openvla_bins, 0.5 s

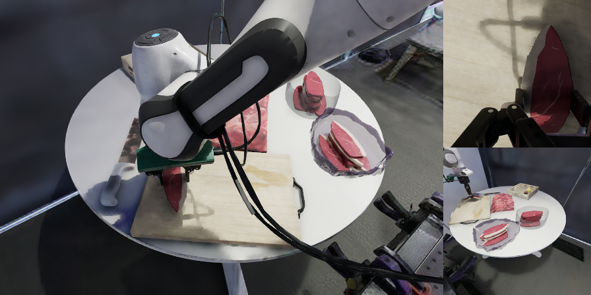R -110 74 681, -3 71 70, -98 11 -16, 56. Camera 606, 3 -70 -71

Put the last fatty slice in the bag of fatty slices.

158 89 103 128 128 128 77
